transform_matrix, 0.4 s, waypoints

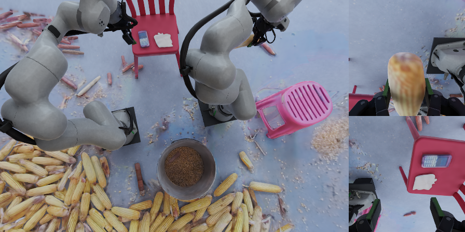R -400 -111 510, 0 26 -97, -100 0 -1, 84. L -290 478 424, 1 -28 -96, 100 4 0, 57. Camera 220 -47 1388, -20 5 -98, 23 97 0
right matrix: 0.005 -1.000 0.005 -0.400 -0.966 -0.004 0.259 -0.111 -0.259 -0.006 -0.966 0.510; gripper: 0.084
left matrix: -0.042 0.999 0.014 -0.290 0.960 0.044 -0.277 0.478 -0.278 0.002 -0.961 0.424; gripper: 0.057

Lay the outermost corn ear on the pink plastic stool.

left matrix: -0.100 0.994 0.042 -0.206 0.940 0.108 -0.322 0.631 -0.325 0.007 -0.946 0.418; gripper: 0.016
